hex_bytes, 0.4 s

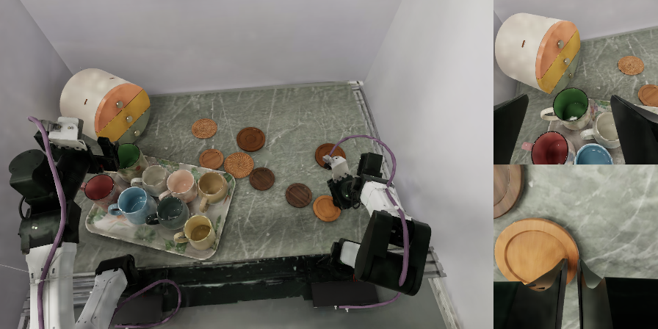R 282 884 373, -24 88 41, 86 -1 51, 10. L -382 567 397, 2 14 99, 99 14 -4, 92. Camera 909, -2 87 50, 100 2 0

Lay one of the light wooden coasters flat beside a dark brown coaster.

8058027FC7F78017F5BCE80080080080080080001C
